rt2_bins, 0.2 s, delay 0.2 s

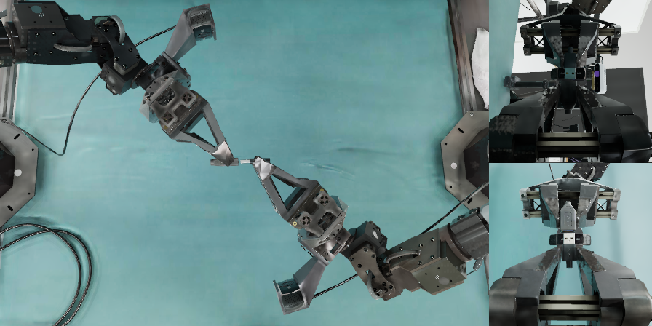R -47 -25 261, 64 75 15, -20 -3 98, 13. L -27 23 265, -67 -72 -17, -21 -3 98, 16. Camera -154 4 794, 21 -1 -98, -2 -100 1

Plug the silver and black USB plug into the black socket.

0 128 130 129 128 128 128 255 128 128 128 128 128 128 255
